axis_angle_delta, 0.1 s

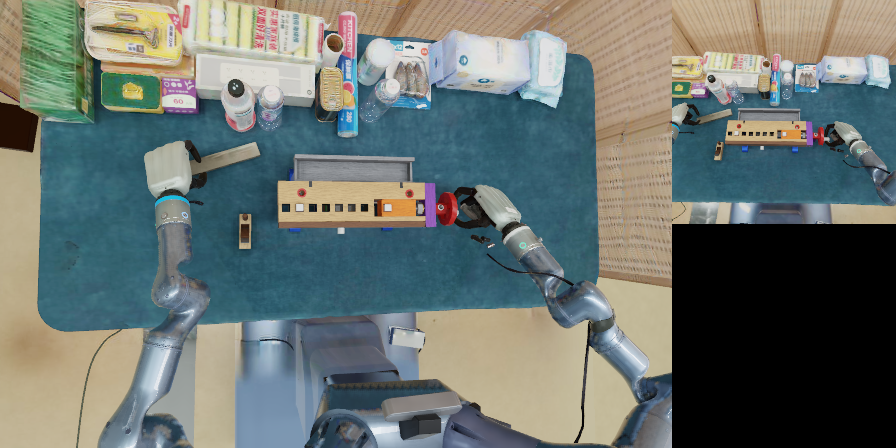R 410 -191 115, -12 76 -64, 98 0 -18, 15, tips -15 99 110, -35 113 138, -40 78 98, -55 78 85, -68 79 71. L 505 361 85, 16 -48 -86, 95 31 1, 22, tips -6 98 115, 12 116 145, 17 79 86, 33 80 75, 51 81 71. Camera 352 246 948, 4 -20 -98, -1 -98 20

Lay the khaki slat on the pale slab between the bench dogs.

right position: -1.1 0.1 0.8; rotation: -0.15 -0.85 0.50 0.2; gripper: 0.0; index: 0.0 0.0 0.0
left gripper: 3.0; thumb: 0.0 0.0 -0.1; index: 0.0 -0.1 0.0; little: 0.0 0.0 0.0
